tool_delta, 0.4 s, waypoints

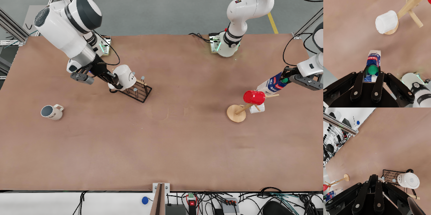R -235 618 346, 37 91 -17, -83 41 38, 16. L 673 691 412, 5 98 18, -88 -4 47, 37. Camera 938, -2 94 34, 100 2 0

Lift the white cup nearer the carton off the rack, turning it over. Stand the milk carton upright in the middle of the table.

R505498463540521465484 L514644491503499494463
